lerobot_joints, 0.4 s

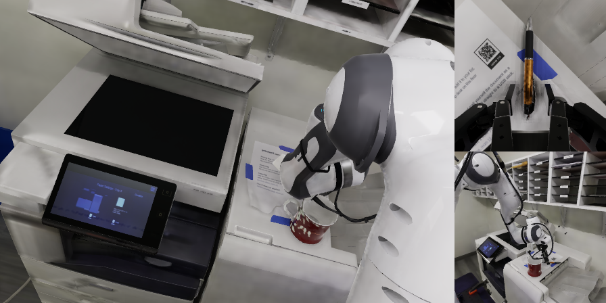R joints 11 27 -20 -128 -25 168 67, 588 -104 4, 21 -26 -94, -77 -64 0, 41. Camera -75 240 727, 71 -9 -70, 9 -97 21
{"j1.pos": 11.3, "j2.pos": 26.7, "j3.pos": -20.4, "j4.pos": -128.5, "j5.pos": -25.1, "j6.pos": 168.0, "j7.pos": 67.3, "grip.pos": 47}

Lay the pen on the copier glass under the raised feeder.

{"j1.pos": 11.5, "j2.pos": 28.6, "j3.pos": -20.5, "j4.pos": -127.9, "j5.pos": -25.1, "j6.pos": 169.3, "j7.pos": 67.9, "grip.pos": 47}
